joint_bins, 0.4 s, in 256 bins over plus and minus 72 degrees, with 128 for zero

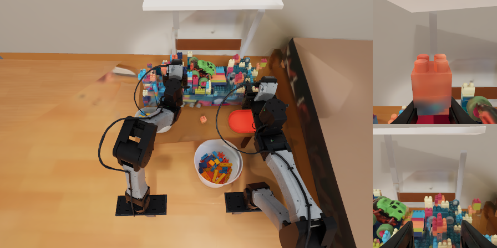R joints 7 52 44 7 7 0, 349 -212 365, 100 0 -1, 0 -100 0, 42. L joints -23 107 65 50 -24 3, 526 75 295, 99 1 12, 1 -100 0, 24. Camera -131 46 927, 50 -2 -87, -3 -100 0

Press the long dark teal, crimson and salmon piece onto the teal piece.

128 128 128 128 128 128 113 128 126 129 120 128 126 0
